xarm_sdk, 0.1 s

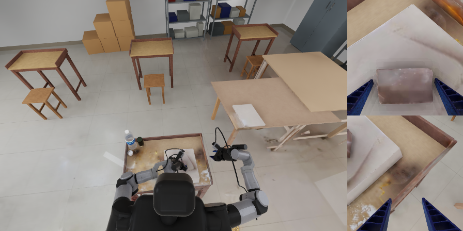R 467 -321 144, 41 52 -75, 79 -61 0, 51. L 421 -68 82, 51 -34 -79, -56 -83 0, 103. Camera -55 -30 1303, 62 2 -78, 1 -100 -1
right.set_servo_cartesian([466.9, -321.2, 144.2, -180.0, -41.6, 52.1])
right.set_gripper_position(422)
left.set_servo_cartesian([420.7, -68.0, 81.7, -179.7, -38.2, -34.2])
left.set_gripper_position(845)

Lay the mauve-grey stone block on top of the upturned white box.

right.set_gripper_position(427)
left.set_servo_cartesian([419.7, -67.3, 87.9, -179.6, -37.9, -34.2])
left.set_gripper_position(849)
